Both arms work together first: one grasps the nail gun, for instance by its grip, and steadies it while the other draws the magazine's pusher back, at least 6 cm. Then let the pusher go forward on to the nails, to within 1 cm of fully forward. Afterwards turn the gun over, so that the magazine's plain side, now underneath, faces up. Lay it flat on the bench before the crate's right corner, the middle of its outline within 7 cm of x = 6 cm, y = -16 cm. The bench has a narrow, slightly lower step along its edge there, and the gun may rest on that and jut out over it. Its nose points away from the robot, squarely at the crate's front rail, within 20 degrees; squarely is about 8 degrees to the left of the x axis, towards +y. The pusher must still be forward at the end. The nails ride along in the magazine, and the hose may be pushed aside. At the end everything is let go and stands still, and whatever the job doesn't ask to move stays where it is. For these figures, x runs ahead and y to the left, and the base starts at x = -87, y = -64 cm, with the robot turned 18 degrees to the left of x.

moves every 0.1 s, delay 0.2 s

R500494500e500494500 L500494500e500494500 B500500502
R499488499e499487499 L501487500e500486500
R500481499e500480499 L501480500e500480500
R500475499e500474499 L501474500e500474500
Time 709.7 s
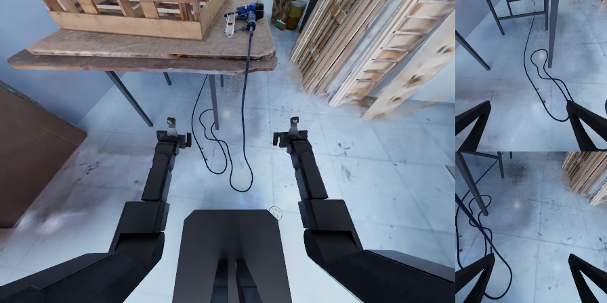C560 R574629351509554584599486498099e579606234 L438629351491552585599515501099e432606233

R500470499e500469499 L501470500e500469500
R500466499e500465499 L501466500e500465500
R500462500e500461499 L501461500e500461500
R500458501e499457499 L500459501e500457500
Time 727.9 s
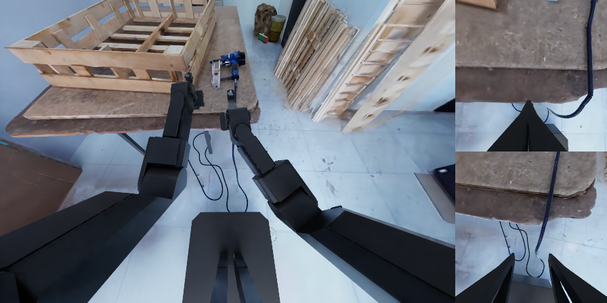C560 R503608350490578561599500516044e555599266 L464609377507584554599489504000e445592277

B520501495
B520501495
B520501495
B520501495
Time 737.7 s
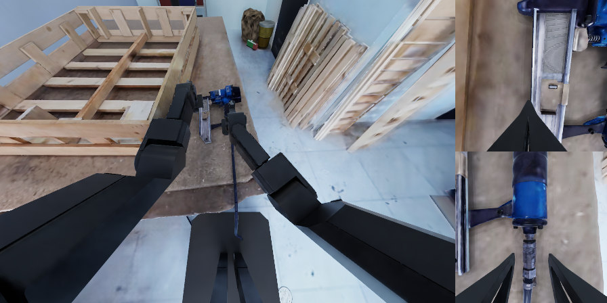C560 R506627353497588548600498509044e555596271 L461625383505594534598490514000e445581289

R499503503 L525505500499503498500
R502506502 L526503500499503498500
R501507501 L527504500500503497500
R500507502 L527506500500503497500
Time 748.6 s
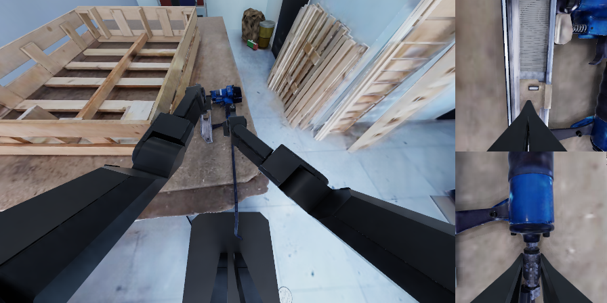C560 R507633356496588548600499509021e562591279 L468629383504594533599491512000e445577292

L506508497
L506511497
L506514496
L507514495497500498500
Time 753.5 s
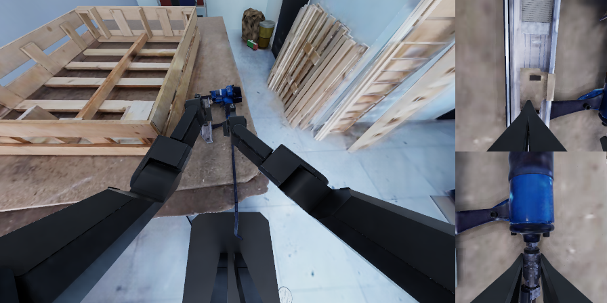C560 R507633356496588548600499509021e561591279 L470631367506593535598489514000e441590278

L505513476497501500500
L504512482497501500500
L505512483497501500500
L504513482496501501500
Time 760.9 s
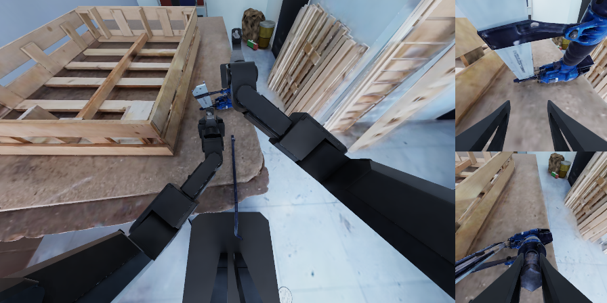C560 R506567373494549587600497508021e567572297 L484604356487519597599504513048e445604252

R493483533501501502490 L544495531507499496511
R494488522 L541497520503500494500
R495492520 L539501519502500495519e532488525
R495493521 L537499521504499495519e531485527
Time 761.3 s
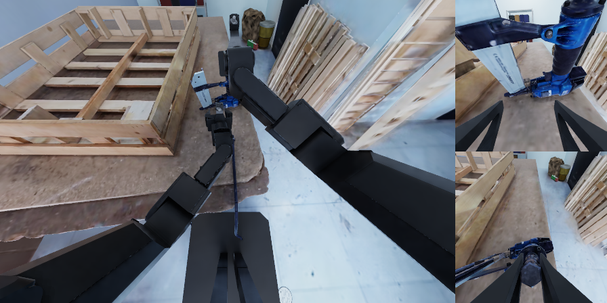C560 R504562383494547588600497508021e563568300 L491602366485506599599504515066e453602260

R496494522500502502490 L545496523504502498512
R496498512e492491506 L541495511501502495500e529488518
R496499510 L536500506500502494500
R496499508 L532498506501502496500
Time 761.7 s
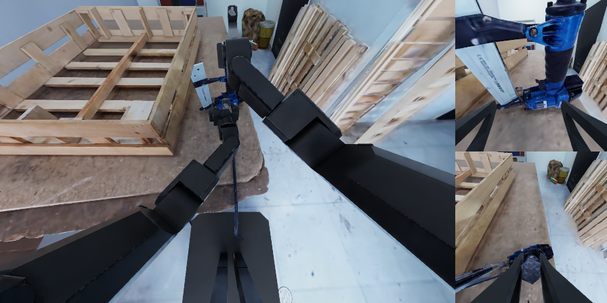C560 R503560389495545589600497507021e561564303 L495602373482499598598502518085e458598268

R496500511 L530499505499501495500
R495501511 L530495500499502494500
R496502511498501502490 L528496497498502494500e512493508
R496502510498501502490 L526497497498502494500e509492510
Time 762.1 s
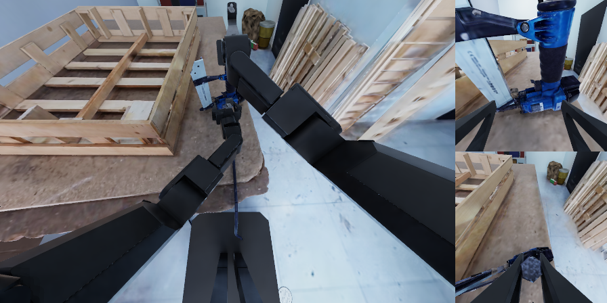C560 R503559393495544589600497508021e560562304 L496602375482496598598504519085e461596271

R496502509498501502490e495489506 L525490500501504498500
R496503508498501502490e496488506 L515494501500502497500
R496504507 L511498499
R496502505 L512499498
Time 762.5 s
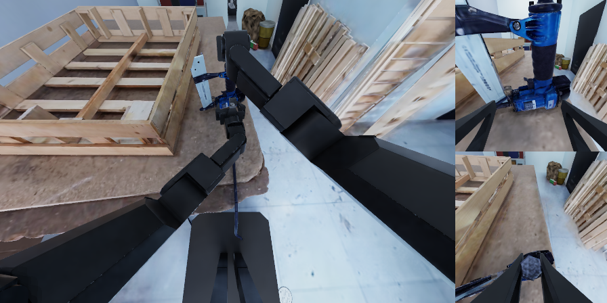C560 R502559397495545589600498507022e558559306 L500602375483498598598501517085e462595273

R497503503 L513498498
R496503501 L511498498e502495506
R496503500 L507497499e500495506
R496503500 L502495501
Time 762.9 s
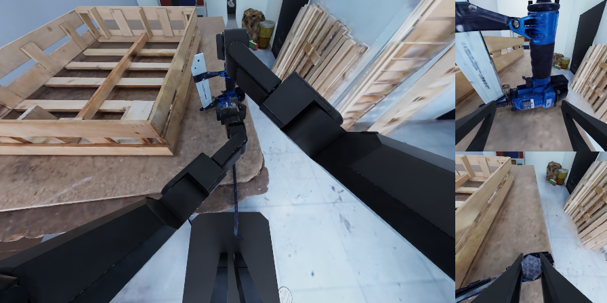C560 R502558398495545589600498507021e558557306 L502602375483500599598498517085e462595273

R496503500 L496499501
R497503500 L496500500
R496503499 L496500500
R496503498 L497500500
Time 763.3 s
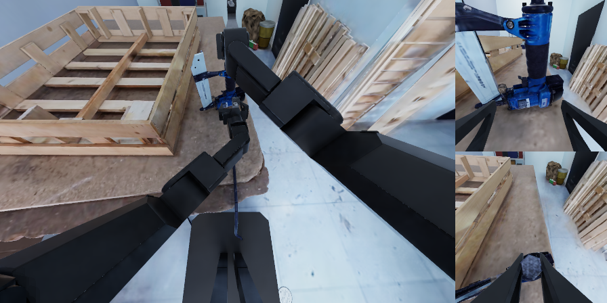C560 R503558399495545589600498506021e557557307 L504601375484499599599498516085e463594274

R496503498 L497501500
R497503498 L496501501
R498502499 L496500501
R499502499 L497500500
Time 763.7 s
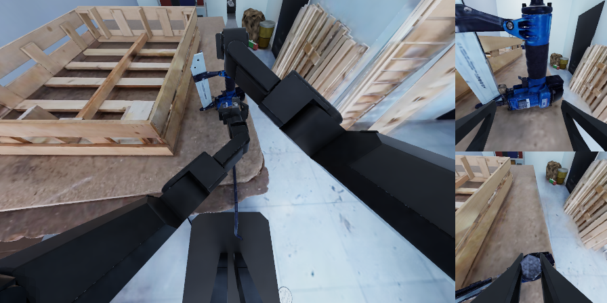C560 R502558399495545589600499506022e557557307 L504601375484499599599498516085e463594274

R499502499
L498500501
R500502499 L498501501
R500502499 L498500501
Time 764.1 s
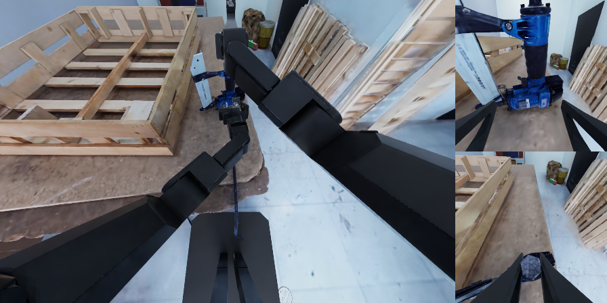C560 R502558399495545589600499506022e557557307 L504601375484499599599498516085e462594274

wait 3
L498500500
hold
hold
R490501496499499500490 L489500497500499501500 B503497496
R480502493499498500490 L479500494500498501500 B506494491
R471501490499497500490 L471500491501497501500 B509491486
R470501489500497500490 L468504489500496501500 B511489484
R468501488500496499490 L470504488499497501500 B512488484
R478501492500497499490 L480500493 B509491488
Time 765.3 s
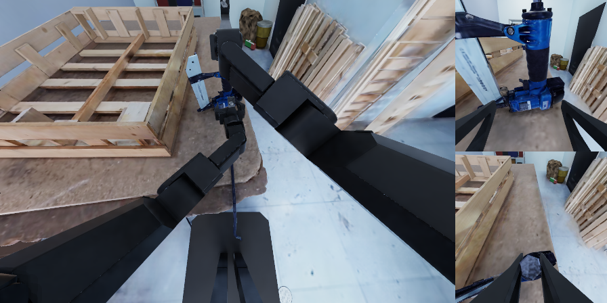C560 R495559396493545589600500508022e553556307 L497601373481500598598497519085e458595273

R489501495 L486499497 B507494493
R497501498 L492501498 B504497498
L493501498
R502501500 L493502498
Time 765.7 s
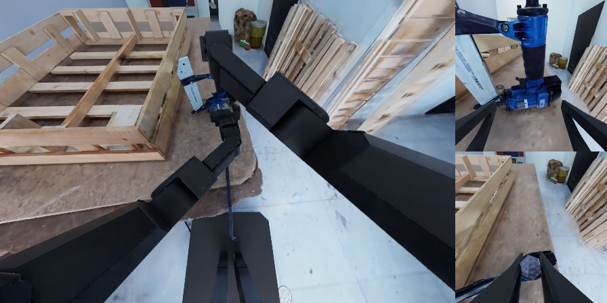C560 R489559394491546588599500511022e549556307 L494601372480500598598497520085e455596271

R502501500 L492502498
R502501500 L493503498
R502501500 L495501499
R502501500
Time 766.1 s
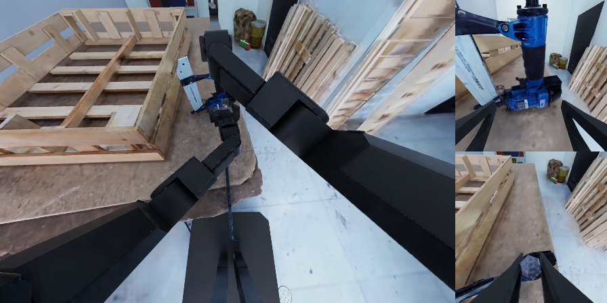C560 R489559394491546588599500511022e549556307 L493601371480499598598498520085e454597271

R502501500
R502501500
R502501500
R502501500 L498498515500501500500
R502501500 L497497530500502500500
R502501500 L495497527
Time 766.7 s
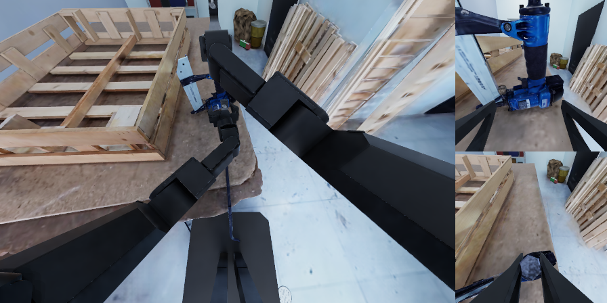C560 R489559394491546588599500511022e549556307 L493601372481499598598499519085e454596272

R502501500 L497495529500501500500
R502501500 L502499533499503499500
R502501500 L499502526
R502501500 L503494526500501499500
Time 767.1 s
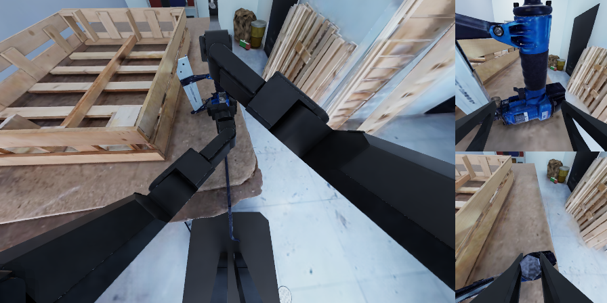C560 R489559394491546588599500511022e549556307 L490601383484498599599499516085e453592277

R502501500 L510497526500504498500
R502501500 L508500526498502499500e509479523
R502501500 L510496522
R502501500 L516495517499503499500
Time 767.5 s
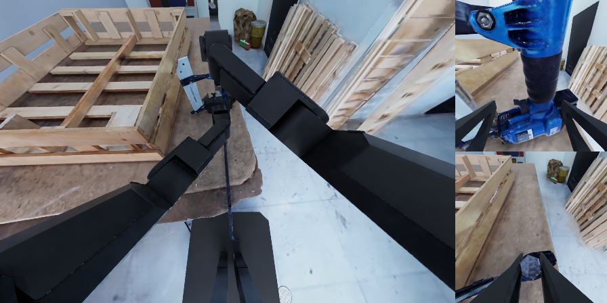C560 R489559394491546588599500511022e549556307 L485600393484498599599499516085e453587284

R502501500 L516499513498503498500
R502501500 L517498511499502498500
R503501500 L516496508499500497500
R503501500 L515494508499500496490
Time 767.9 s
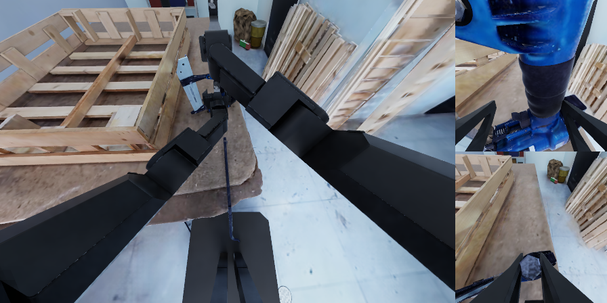C560 R488559394490546588599500511022e549556307 L485600398488498599599502512086e454582289

R503501500 L514493509500500496490
R504501501 L513493511500499497494
R504501501 L510492512499498497500
R505501501 L510493510499499496500
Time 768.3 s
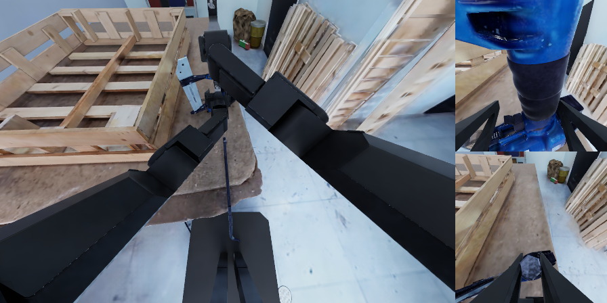C560 R488559394490546588599499512022e549556307 L486601401489498599599502511077e455580291

R505501501 L511494506499499496460e509488509
R505501501 L512495503499499497460e509490507
R506501501 L509494502500499500460
R507501502 L505495501500498499460
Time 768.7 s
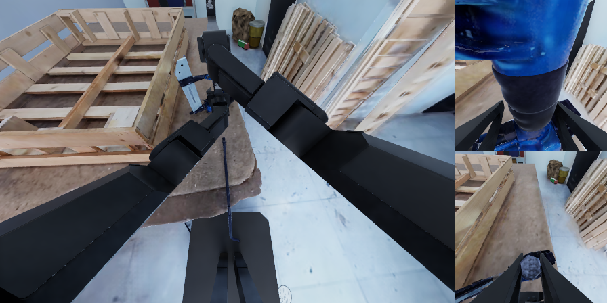C560 R487559393490545588599499512022e548556307 L488600403489499599599499511053e457577293

R507501502 L505495501500498499460
R507501502 L505495501500499499460
R507501502 L506495501
R507501502 L505495501
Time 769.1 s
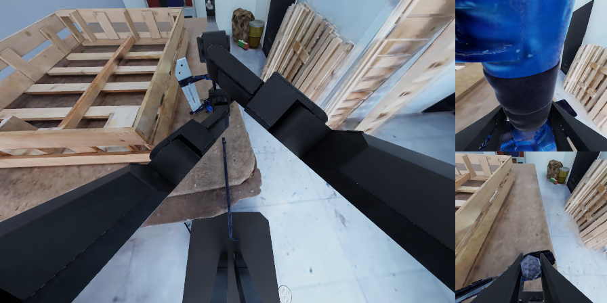C560 R487559393490545589599499512022e548557306 L488600403489499599599499511053e457577294

R507501502 L505495501
R507501502 L506495501
R506501502 L506495501
R506501502 L506495501
R506501502 L506495501
R506501502 L506495501
R506501502 L506495501
R506501502 L506495501
R506501502 L505495501
R506501502 L506495501
R506501502 L505495501
R506501502500501500514 L506495501
R506501502500501500510 L505495501
R506501502500501500509 L506495501
R502491503 L506495501
R502487504 L505495502
R502489504 L505495502
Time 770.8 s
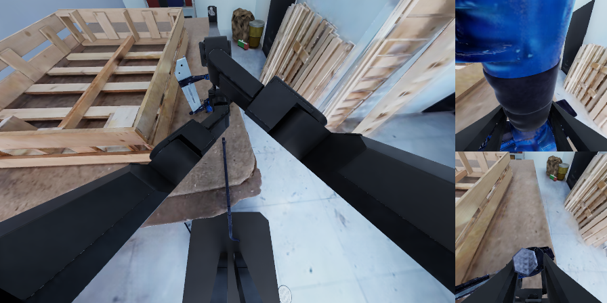C560 R488562393491548587599499511031e549558306 L488600403488500599599499512053e457577294

R503487496501500500518 L505495502
R503483489501500501518 L505495502
R504476478503499501511 L504495502
R503472470504498500500 L504495502
